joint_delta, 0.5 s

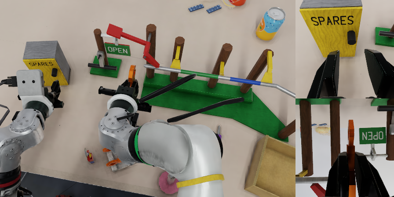R joints -122 -10 127 -3 -26 42 56, 377 47 133, 90 4 -44, -5 100 0, 9. L joints -19 29 21 -32 -58 69 39, 344 254 106, 87 24 -42, 27 -96 0, 32. Camera 75 -59 662, 45 10 -89, 22 -97 0

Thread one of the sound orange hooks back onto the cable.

R529518549552458545485491 L500500500500500500500501
